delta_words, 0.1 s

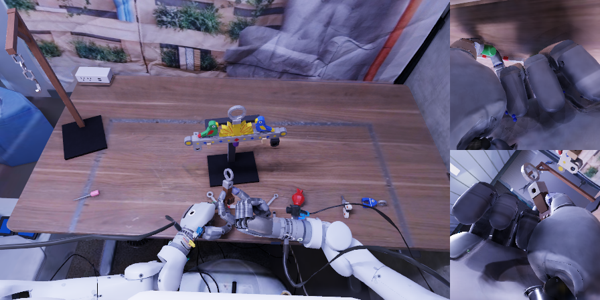R 7 674 348, -52 -33 78, 71 33 62, 15, tips -46 -153 236, -44 -175 237, -19 -135 143, 4 -133 146, 21 -137 140. L 17 871 351, 55 82 13, -20 -2 98, 11, tips -75 156 213, -77 177 215, -35 141 113, -14 141 110, 7 145 107. Camera 881, 0 81 58, 100 0 0

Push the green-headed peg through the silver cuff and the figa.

R right 1 up 2 away 2 tipaway 0 close 15t500500500m500500500r500500500 L right 0 tipaway 0 close 11i500500500r500500500l500500500
